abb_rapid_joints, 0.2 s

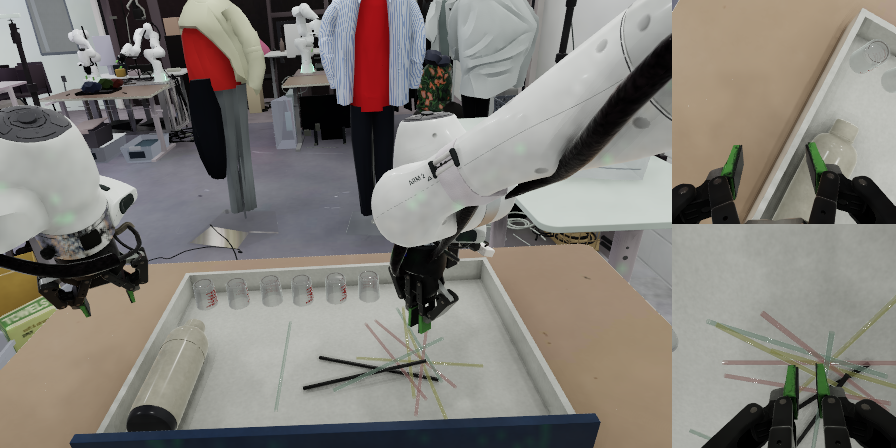R joints 25 8 3 -122 0 129 85, 496 -150 69, 0 1 -100, -82 -57 -1, 14. L joints -50 -29 34 -147 47 131 -76, 469 341 158, 37 20 -91, 49 -87 0, 55. Camera -97 -48 556, 89 4 -45, 1 -100 -7
T_ROB_R: MoveAbsJ [25.1,7.6,2.8,-121.9,-0.3,129.4,84.5], vmax, fine, tool0;
T_ROB_R: g_MoveTo 14.0;
T_ROB_L: MoveAbsJ [-50.0,-28.7,34.5,-146.9,46.9,131.1,-75.6], vmax, fine, tool0;
T_ROB_L: g_MoveTo 54.6;

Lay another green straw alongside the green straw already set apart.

T_ROB_R: MoveAbsJ [24.9,6.7,2.4,-122.9,-0.3,129.5,85.8], vmax, fine, tool0;
T_ROB_R: g_MoveTo 13.9;
